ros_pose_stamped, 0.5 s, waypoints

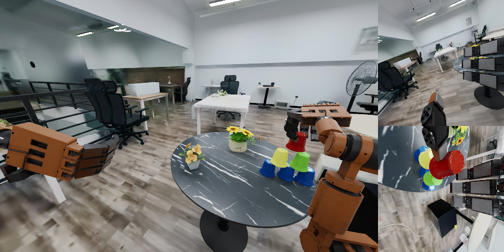R 598 -502 238, 0 0 -100, -5 100 0, 41, tips -133 -51 133, -153 -109 129, -115 -126 128, -93 -152 115. L 492 404 242, 94 27 -19, 32 -90 29, 87, tips -133 50 136, -179 148 125, -153 175 125, -127 201 113. Base. Camera 74 0 515, 92 1 -38, 1 -100 -1
right_pose: {position: {x: 0.5976, y: -0.5021, z: 0.2379}, orientation: {x: -0.024, y: 1.000, z: 0.001, w: 0.000}}
right_gripper: {position: 0.0407}
right_thumb: {thumb_x: -0.1328, thumb_y: -0.0507, thumb_z: 0.1333}
right_index: {index_x: -0.1526, index_y: -0.1094, index_z: 0.1288}
right_middle: {middle_x: -0.1151, middle_y: -0.1260, middle_z: 0.1276}
right_ring: {ring_x: -0.0930, ring_y: -0.1515, ring_z: 0.1151}
left_pose: {position: {x: 0.4917, y: 0.4044, z: 0.2423}, orientation: {x: 0.741, y: 0.220, z: 0.635, w: 0.006}}
left_gripper: {position: 0.0866}
left_thumb: {thumb_x: -0.1330, thumb_y: 0.0498, thumb_z: 0.1362}
left_index: {index_x: -0.1792, index_y: 0.1477, index_z: 0.1254}
left_middle: {middle_x: -0.1532, middle_y: 0.1753, middle_z: 0.1251}
left_ring: {ring_x: -0.1274, ring_y: 0.2008, ring_z: 0.1126}
base: {forward: 0.0000, left: 0.0000, turn_left: 0.000}

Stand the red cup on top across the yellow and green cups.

right_pose: {position: {x: 0.5962, y: -0.5002, z: 0.2176}, orientation: {x: -0.024, y: 1.000, z: 0.001, w: 0.000}}
right_gripper: {position: 0.0392}
right_thumb: {thumb_x: -0.1330, thumb_y: -0.0507, thumb_z: 0.1332}
right_index: {index_x: -0.1529, index_y: -0.1097, index_z: 0.1292}
right_middle: {middle_x: -0.1145, middle_y: -0.1255, middle_z: 0.1275}
right_ring: {ring_x: -0.0926, ring_y: -0.1512, ring_z: 0.1151}
left_pose: {position: {x: 0.4919, y: 0.4044, z: 0.2422}, orientation: {x: 0.741, y: 0.221, z: 0.634, w: 0.007}}
left_gripper: {position: 0.0863}
left_thumb: {thumb_x: -0.1329, thumb_y: 0.0494, thumb_z: 0.1365}
left_index: {index_x: -0.1797, index_y: 0.1481, index_z: 0.1252}
left_middle: {middle_x: -0.1535, middle_y: 0.1757, middle_z: 0.1249}
left_ring: {ring_x: -0.1266, ring_y: 0.2001, ring_z: 0.1130}
